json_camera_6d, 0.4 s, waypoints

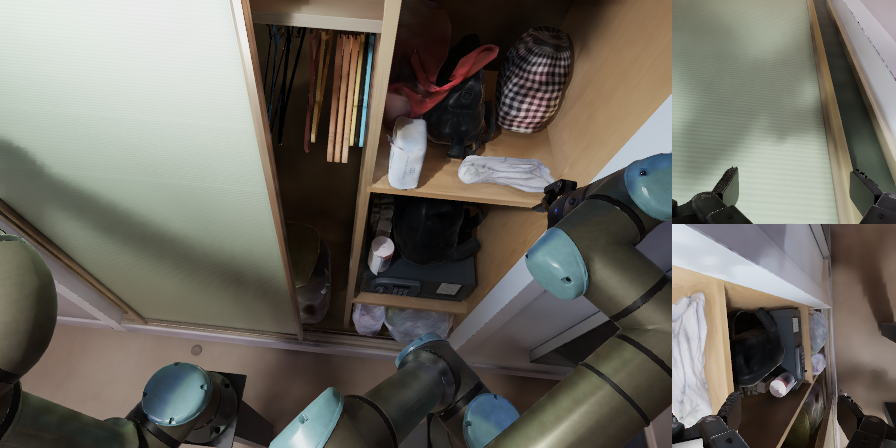R 369 14 762, 2 18 98, -19 97 -18, 79. L -818 -139 805, 3 -19 98, -100 0 3, 88. Camera 1578, 2 -51 -86
{"right": {"position": [0.369, 0.014, 0.762], "rotation": [0.982, 0.180, -0.051, -0.187, 0.966, -0.178], "gripper": 0.079}, "left": {"position": [-0.818, -0.139, 0.805], "rotation": [0.001, 0.982, 0.191, -1.000, -0.004, 0.027], "gripper": 0.088}}

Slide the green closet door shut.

{"right": {"position": [0.369, 0.014, 0.762], "rotation": [0.982, 0.180, -0.052, -0.187, 0.966, -0.179], "gripper": 0.079}, "left": {"position": [-0.938, -0.131, 0.818], "rotation": [-0.026, 0.944, 0.329, -1.000, -0.024, -0.010], "gripper": 0.088}}
